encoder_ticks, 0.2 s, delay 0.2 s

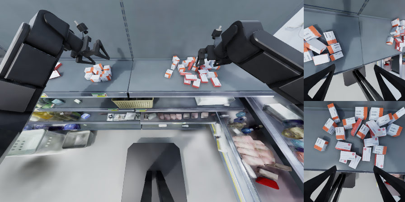R joints -60 46 59 -106 -58 -48 88, 600 -257 130, 36 2 -93, 4 -100 -1, 93. L joints 47 -46 -30 98 73 28 -88, 605 279 151, 32 -38 -87, -13 -92 36, 99. Torso joints 17. Base. Camera 216 24 409, 51 0 -86, 0 -100 0
1362,2575,2721,842,1387,1498,3053,93,2585,1524,1705,3164,2882,2370,1042,99,17,0,0,2048

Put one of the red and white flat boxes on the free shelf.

1334,2511,2808,906,1361,1403,3042,88,2585,1524,1705,3164,2882,2370,1042,99,17,0,0,2048
